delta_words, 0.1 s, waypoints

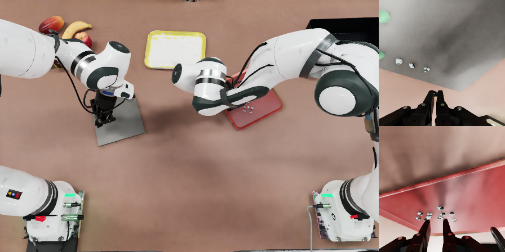R 196 1004 487, 71 71 6, -11 2 99, 22. L -374 986 381, -41 82 -41, 71 1 -70, 8. Camera 1045, -1 94 35, 100 1 0

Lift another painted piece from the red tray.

R left 3 down 18 away 5 tipaway 0 close 1 L right 2 down 24 tipaway 0 close 8
